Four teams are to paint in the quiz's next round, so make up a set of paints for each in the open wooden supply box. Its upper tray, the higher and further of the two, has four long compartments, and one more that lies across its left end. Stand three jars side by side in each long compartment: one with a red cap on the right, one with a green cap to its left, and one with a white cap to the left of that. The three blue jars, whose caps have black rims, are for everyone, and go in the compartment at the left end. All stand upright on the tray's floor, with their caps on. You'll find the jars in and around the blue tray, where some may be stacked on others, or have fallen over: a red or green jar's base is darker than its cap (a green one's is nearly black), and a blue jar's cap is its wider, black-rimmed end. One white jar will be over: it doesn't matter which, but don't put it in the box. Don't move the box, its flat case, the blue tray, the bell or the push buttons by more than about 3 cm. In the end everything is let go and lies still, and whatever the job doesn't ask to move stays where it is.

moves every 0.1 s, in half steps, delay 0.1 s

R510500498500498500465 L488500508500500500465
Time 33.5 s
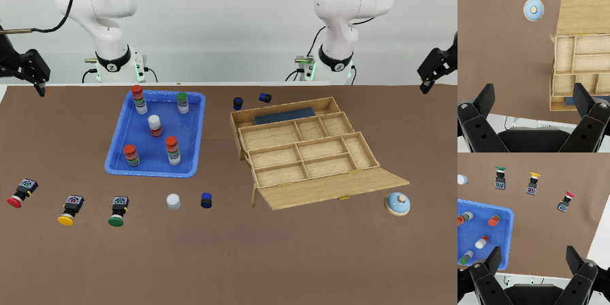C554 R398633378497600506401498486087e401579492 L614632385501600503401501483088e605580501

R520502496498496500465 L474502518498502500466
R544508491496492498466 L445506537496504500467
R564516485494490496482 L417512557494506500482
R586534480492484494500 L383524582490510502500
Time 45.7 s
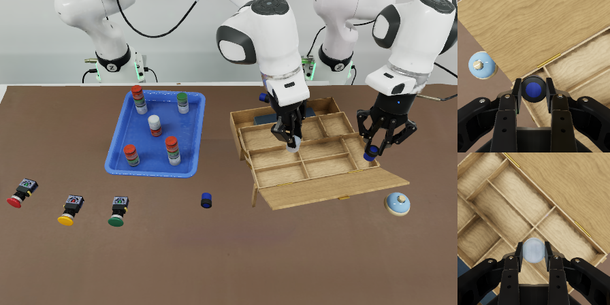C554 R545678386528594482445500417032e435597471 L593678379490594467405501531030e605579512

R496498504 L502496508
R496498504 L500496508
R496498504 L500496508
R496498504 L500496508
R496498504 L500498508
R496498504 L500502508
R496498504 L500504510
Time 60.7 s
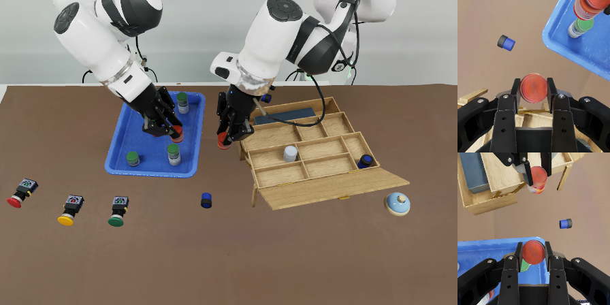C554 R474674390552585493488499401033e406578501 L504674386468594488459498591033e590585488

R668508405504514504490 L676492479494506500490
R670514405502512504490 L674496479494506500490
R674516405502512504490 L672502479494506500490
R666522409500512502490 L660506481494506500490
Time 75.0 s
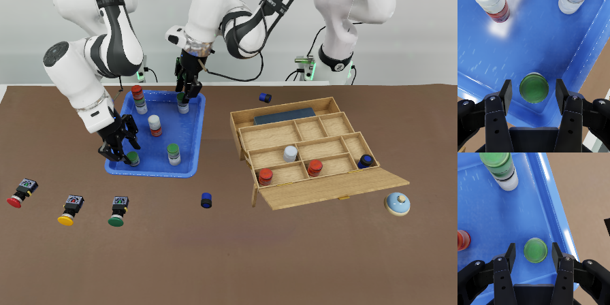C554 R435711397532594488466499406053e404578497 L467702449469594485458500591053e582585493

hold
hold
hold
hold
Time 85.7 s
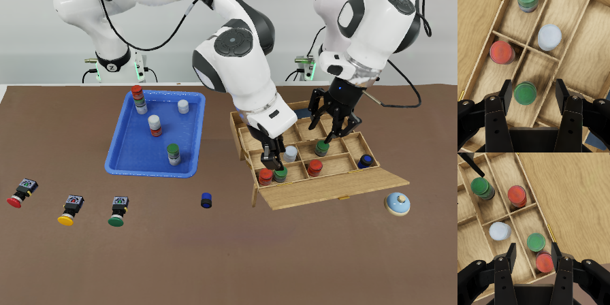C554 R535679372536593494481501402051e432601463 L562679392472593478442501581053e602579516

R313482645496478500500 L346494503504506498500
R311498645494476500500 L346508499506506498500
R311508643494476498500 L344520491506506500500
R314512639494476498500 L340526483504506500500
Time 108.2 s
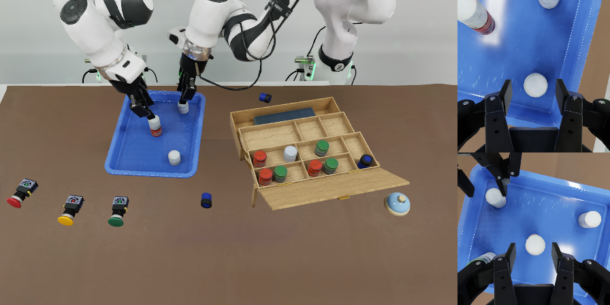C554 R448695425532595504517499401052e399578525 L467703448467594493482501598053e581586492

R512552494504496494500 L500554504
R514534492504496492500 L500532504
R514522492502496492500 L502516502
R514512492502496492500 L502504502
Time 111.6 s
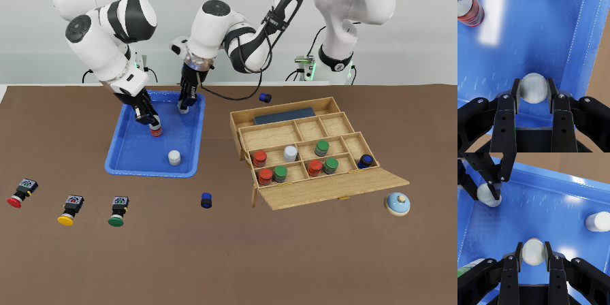C554 R449703425534594506518500402033e401577517 L467711449467594494482500598033e579588487

hold
hold
R502488500 L500486498
R502474498 L500470498
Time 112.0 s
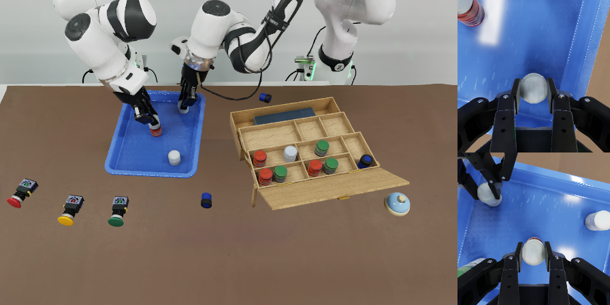C554 R449703425534594506518499402033e400577518 L467711449467594494482500598033e579588487

R512448494 L514440490
R522424488 L532414481
R557408471 L573396459502500500490
R583404453504500504490 L609390440500498498490
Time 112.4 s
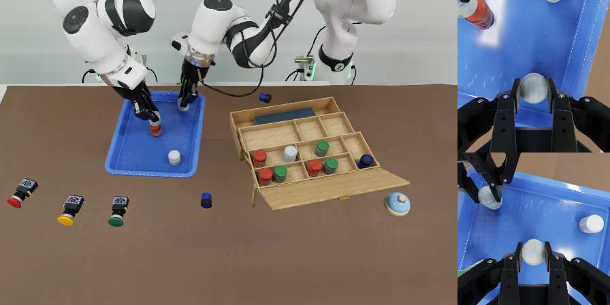C554 R451696424536593504516498401033e400578522 L468704447466594494480499598033e581586492

R609418440504500506490 L641402427
R625436430506502508490 L657418425496496496490
R635458420506502508490 L661434427498496498490
R640478412508502508490 L661444427498494500490
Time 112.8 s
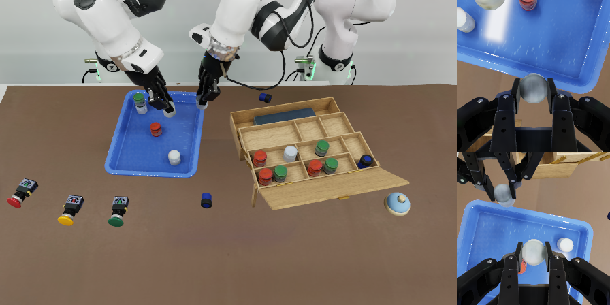C554 R466681418537593501513495401033e401578522 L487690434466594492477500597033e589581507

R644492405510502506490 L657454425500496500490
R646500399510502506490 L655460425502496500490
R648506395510502506490 L651466423502496502490
R652508393508502506490 L647470423504496504490
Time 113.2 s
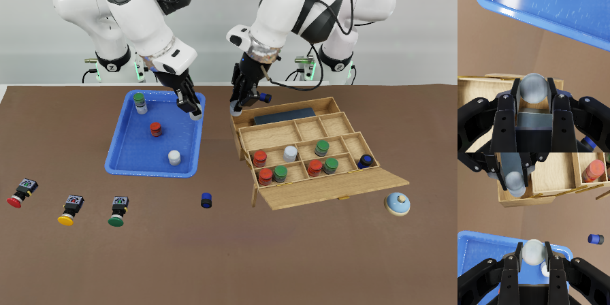C554 R485675409536593501511496401033e407578509 L512682420468594489472502596033e595579517

R654512395508504504490 L645474423502496504490
R656514395506504504490 L643478423502498504490
R654520395506504504490 L641482423502498504490
R654524395506504504490 L639482418504498504490
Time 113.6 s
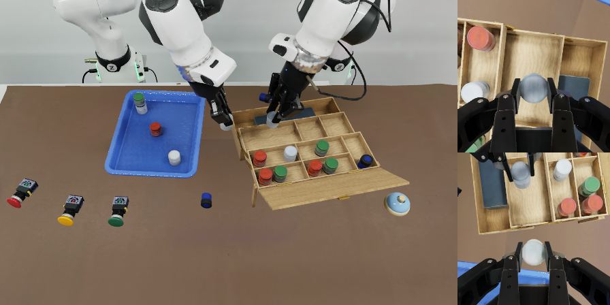C554 R503672399536593500508497400033e413580494 L533678408469594488467502595033e598579519

R654530395508504504490 L638484414504498504490
R654534395508504504490 L638488408
R646542397506504504490 L628498406502502502490
R636548398506504506490 L620510404
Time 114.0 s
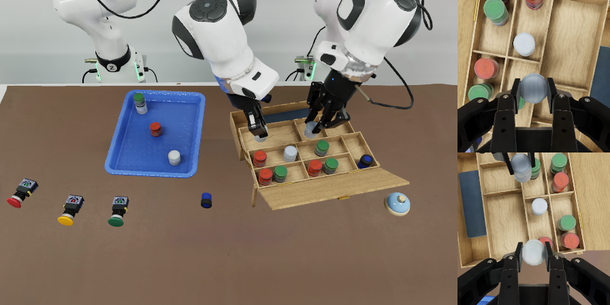C554 R527670388536593500505498400033e424589476 L560675395468594485462501592033e600579516

R614554408504504506490 L596520414504504500490
R596556416504504506490 L577524423504506500490
R567554431502502506490 L549522441504508500490
R545552443502502508490 L531518455504508500490
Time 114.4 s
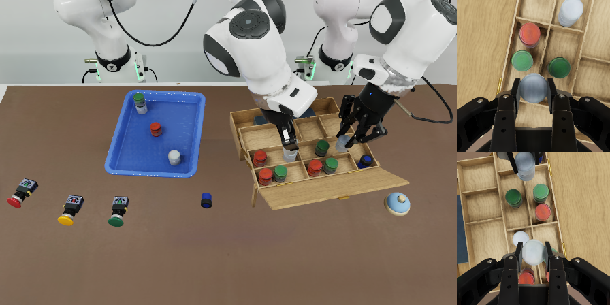C554 R544672379537593501504499400033e434602464 L577676384469594484459502591033e602579509

R525548456502502508490 L513512470504508500490
R511544464502502508490 L500508480504510502490
R503542470500502508490 L496506486504510502490
R498544474500502508490 L496506488502510502490
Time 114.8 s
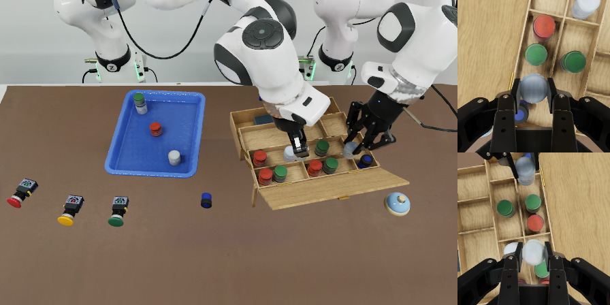C554 R548672376538593501504500400033e439608460 L580677381469594485459501591033e603579505

R496546478500502510490 L496506488502508502490
R496548480500502510490 L498508488502508502490
R500542480500502506490 L496508488502508502490
R504532482 L496506488
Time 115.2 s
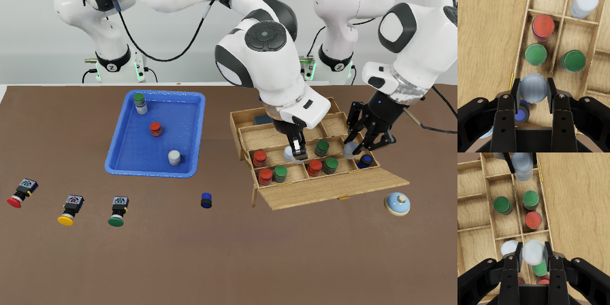C554 R547675375535594501504500400033e440610459 L580677381469594486461501592033e603579504

R504520486 L494504492
R502506492 L492500496
R500496498 L492498500
R498492502 L496496504
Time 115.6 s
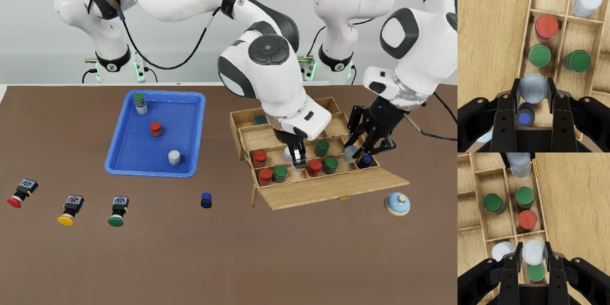C554 R548679372534594501503500400033e441613457 L580678379468594488464500593033e603580501

R498492506 L498496504
R496496506 L500496504
R496498506 L500496506
R494498506 L498496506
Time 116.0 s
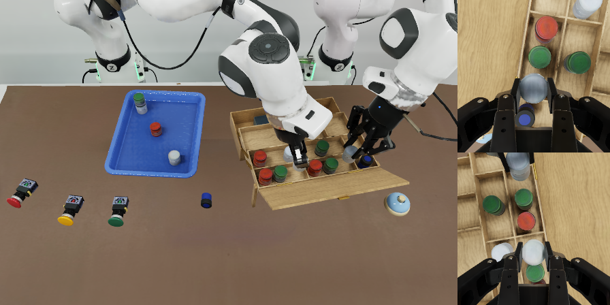C554 R549678372535594501503499400033e441613457 L579678379468594488463500593033e603580501

R494498506 L500496506
R494498506 L500496506
R494498506 L500498506
R494498506 L500498506
R496500504 L500498506
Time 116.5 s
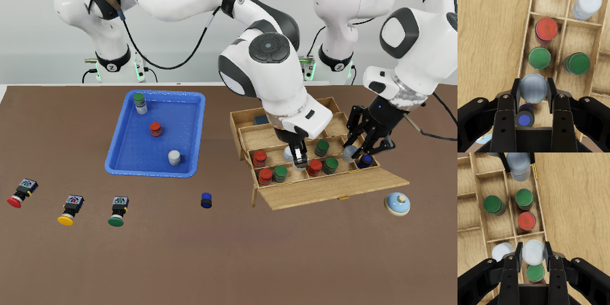C554 R549678372535594501503499400033e441613457 L579678379468594487463500593033e603580501

R496502504 L500500506
R496502502 L502502504
R496502502 L502504504
L502504504
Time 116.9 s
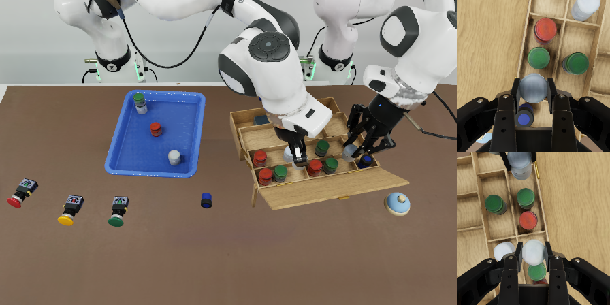C554 R548678373534594501503500400033e441613458 L579677379468594487463500593033e603580501

hold
R500500496
R500500496
hold
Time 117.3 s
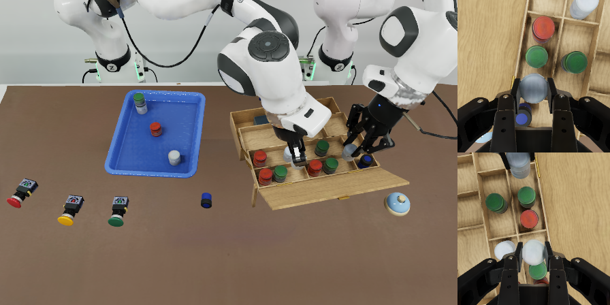C554 R548678373534594501503500400033e441612458 L579678380468594488463499593033e603580502

hold
R504500498
R504500498
R504522500 L500522496
R504542500 L500542496
R504560500 L500560496
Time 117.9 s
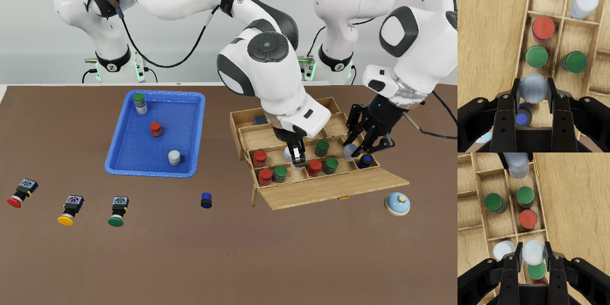C554 R548679373534594501503499400033e441612458 L579678380468594487463500593033e603580502

R502568500 L498570496
R502556498 L496562492
R504544496 L492552488
R506528494 L490534486
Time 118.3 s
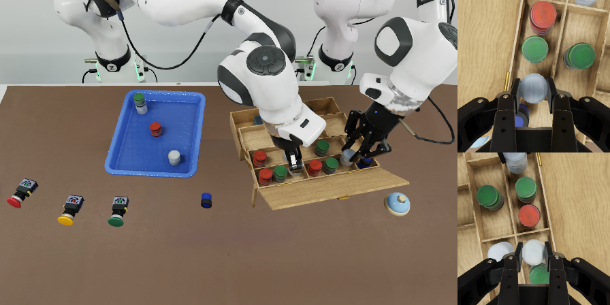C554 R547687374534594501502500400033e440612458 L581686382468594487463500593033e603580501

R506516492 L488522484
R508510490 L488514486
R508508490 L488510486
R508508490 L488510486
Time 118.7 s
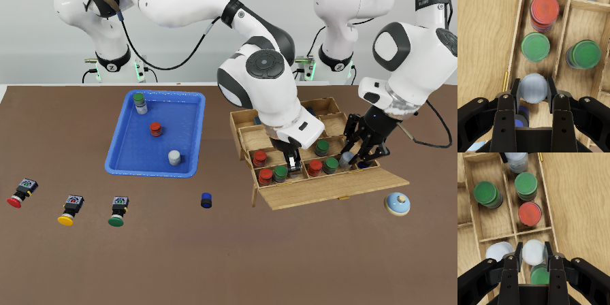C554 R547689374534594501502500400033e440612457 L581688381468594487463500593033e603580499

R508508490 L488510486
R508508492 L488510486
R508506492 L490508488
R508504492 L494504488
R506500494 L496498490
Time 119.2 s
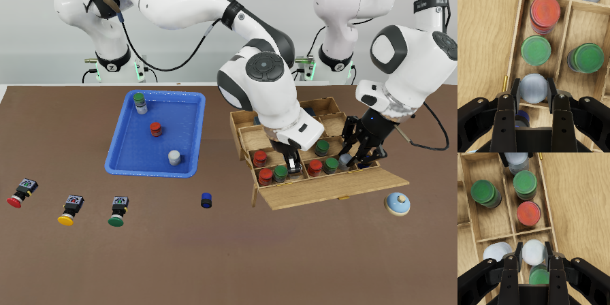C554 R547690374534594501502500400033e441613457 L580690381468594487463500593033e603581498

R506498496 L500498494
R504498500
R504498502
R502498504 L502498504
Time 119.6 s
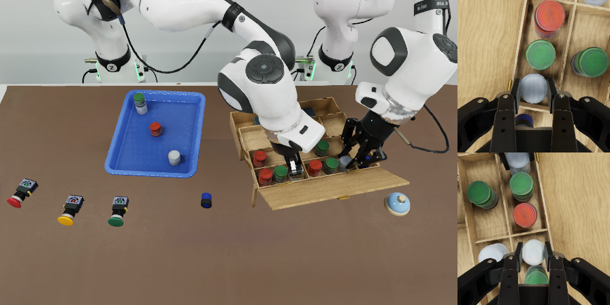C554 R548690372535594500503499400033e441614456 L579690379468594487463500593033e603581497

R502498506 L502498504
R500498506 L502498504
R500498506 L502498504
R498500504 L502498504
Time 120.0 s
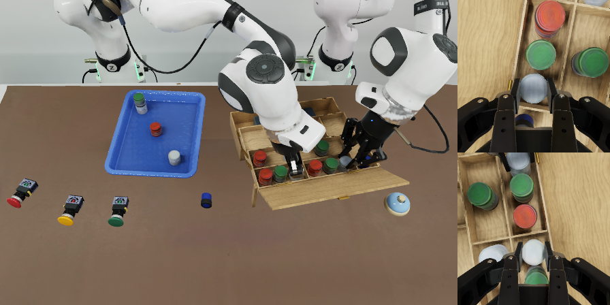C554 R548690373535594500503499400033e441614456 L579690379468594487463500593033e603581497

L502498504
L502498504
L502498504
L500498504
L500498504
L500498504
R500498502502500502514 L500498504500500498514
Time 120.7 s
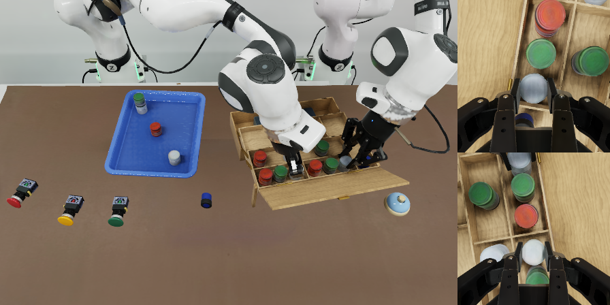C554 R548690373534594501503500400033e441614456 L579690379468594487463500593033e603581497

R500498502502500502509 L500498504500500498509
R500498500500500500509 L500498504500498498509
hold
hold
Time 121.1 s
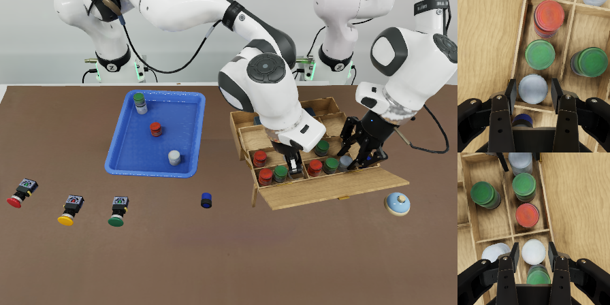C554 R548689373534594501504500400042e441614456 L579690379468594487463500593042e603581497

L504498502
L504500502
L504500502
L504502504
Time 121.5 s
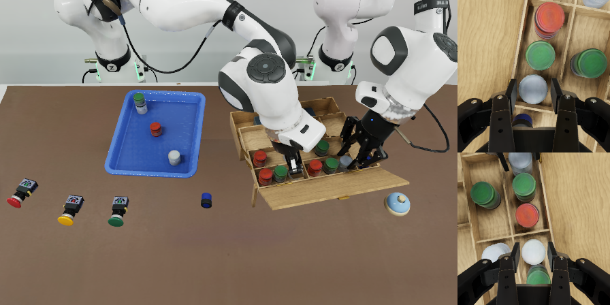C554 R548689373534594501504500400041e441614456 L579689379468594487462500593042e603581497

L502502504
L502504504
L502504504
R500486500 L500488502
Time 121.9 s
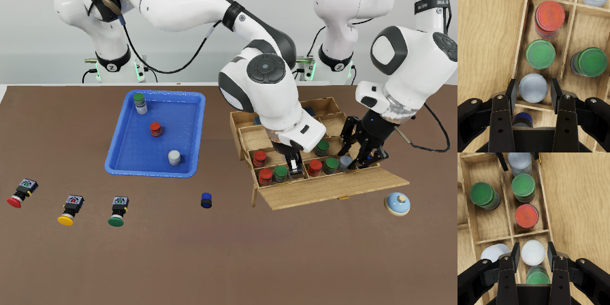C554 R548689373534594501504500400041e441614456 L579689379468594487462500593042e603581497

R498470500 L500472502
R480444514 L490442502
R460422527502498500500 L478416504
R411420560502494500511 L434408507500500502511
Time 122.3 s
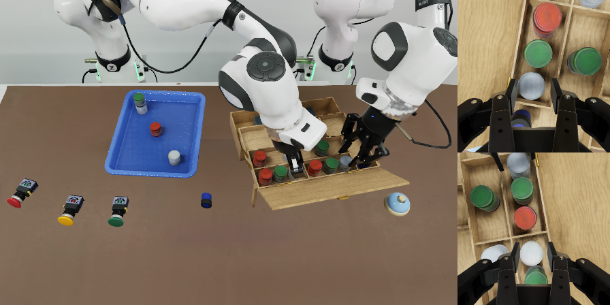C554 R549687372535594500503499400041e440613457 L579686380469594487462500593042e603580499

R366428592504490500511 L394410510500500502511
R326452617504486500511 L358440515500500502510
R304472633504486500500 L338468517
R295494640502484500500 L332496517
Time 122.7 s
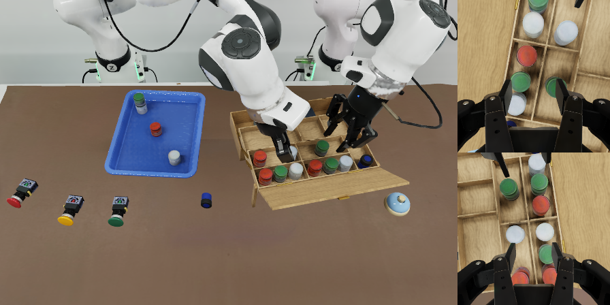C554 R537677380538592504508500400052e431600464 L565674384468594487461500592053e601579506

R295506642500484500500 L334512511500498500500
R299516640498484498500 L338526505
R304518637498484498500 L336536501
R308520635498484498500 L334548499
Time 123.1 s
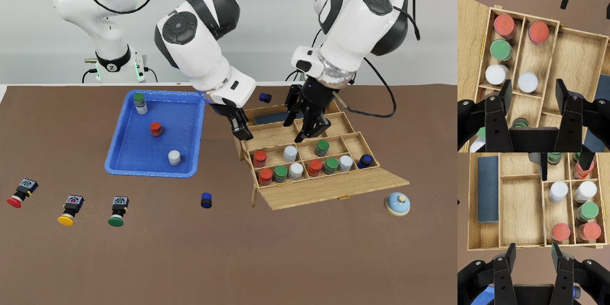C554 R512677396541591510518502402052e417585482 L540673390470594487461500592053e598579506

R310520631496484498500 L332552495500498504500
R314520629498484496500 L328554493
R316518631498484494500 L326556491502498506500
R318518631500484494500 L324558491502498506500
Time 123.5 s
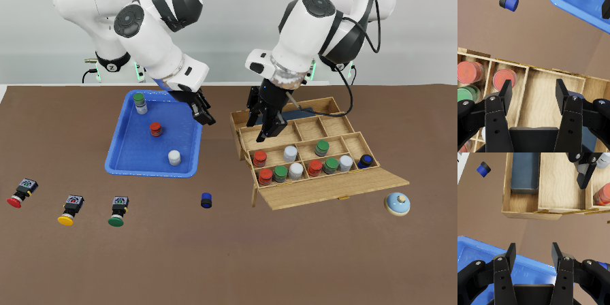C554 R491681410542590513526502404052e410578500 L520679394471595485460502592053e595580501

R322518631500484494500 L324560491502496506500
R328520631500486492500 L322564493502496506500
R332520631500486492500 L320566493504498508500
R346520623498488492500 L328564493504498508500
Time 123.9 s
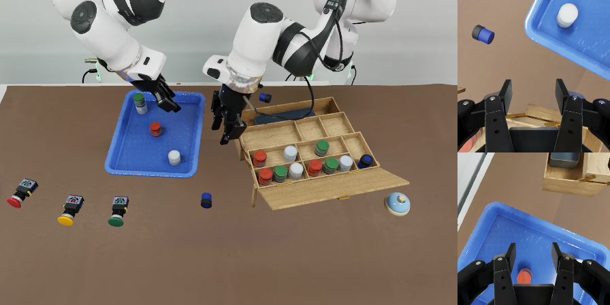C554 R466685425542589518535502406052e403577517 L497686397472595484458503591053e589584490

R356520617498488492500 L340564489504498508500
R374518602498490496500 L364556484504498506500
R392516590498492498500 L386550480504498506500
R421510569498494500500 L414540474502498504500
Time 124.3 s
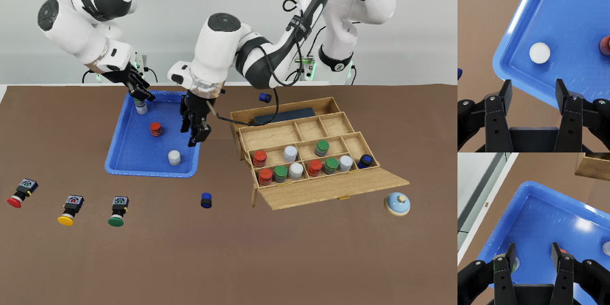C554 R444690440546586521541501409052e398580534 L474695401471594485458502591053e580592479

R441506555 L436530473
R461502539 L461522471
R471498531 L474514474
R478496526 L484512474
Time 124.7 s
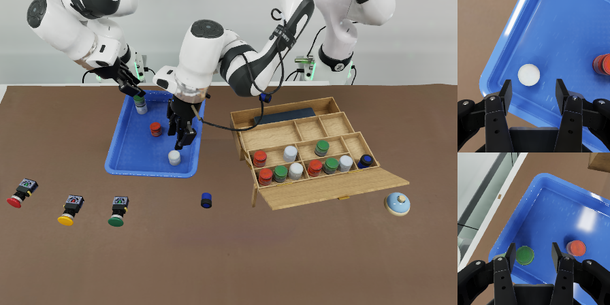C554 R438691445547586521542500409052e397582540 L466698401470594485459501591053e575596475

R480496524 L486510476
R480496524 L486512478
R480496524 L486512480
R482496520 L486512482
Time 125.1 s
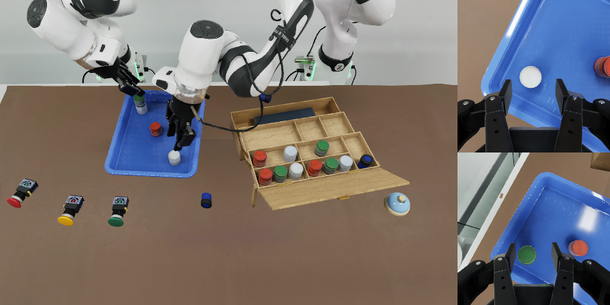C554 R437691446546586522542501409052e397583540 L466698400470594485458502591053e575596475

R488494512 L488512486
R494494506 L492508492
R498496502 L496502498
hold
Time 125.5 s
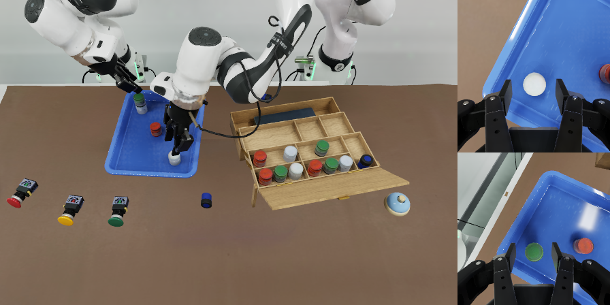C554 R435691448545587521543500410052e397584545 L464700398469594485457500591053e573599472

L504494504
R502502496 L506494504
R502502496 L508496504
R502502496 L508496504
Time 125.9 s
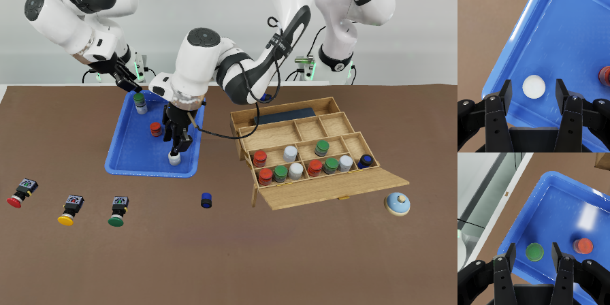C554 R435690449545587521543499410052e397585546 L463700398469594485458500591053e573599472

R502502496 L508496504
R502502496 L508496504
R502502496 L508496504
R502502496 L508496504
R502502496 L506498502
R502502496 L506500502
R502502496 L504502502
